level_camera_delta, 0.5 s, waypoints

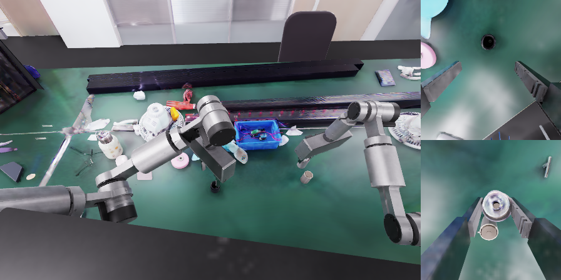R 366 664 425, -3 99 16, 94 -3 34, 31. L -2 599 321, 0 100 0, 62 0 -78, 69. Base. Head 8 52. Camera 740, 0 79 62, 100 0 0

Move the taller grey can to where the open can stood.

R385508403498494502490 L500500500500500500501 B500500500 E500499
